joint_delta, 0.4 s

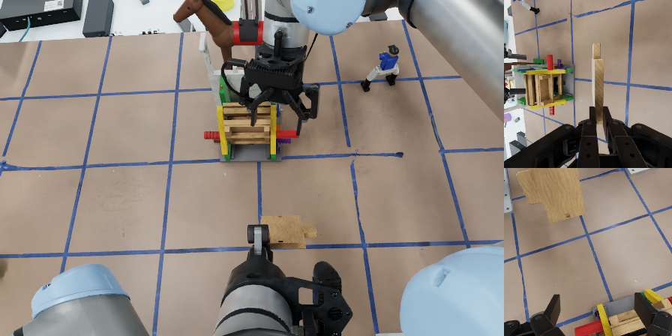R joints 105 -63 70 -74 -78 211, 508 -44 227, -43 10 -90, 30 95 -4, 87. L joints -143 -78 -124 -43 115 43, 267 -11 275, 56 -5 -82, -83 0 -56, 10. Camera 175 -20 791, 40 4 -91, -2 -100 -5

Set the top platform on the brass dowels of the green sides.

R480488519209479669501 L500500500500500500490
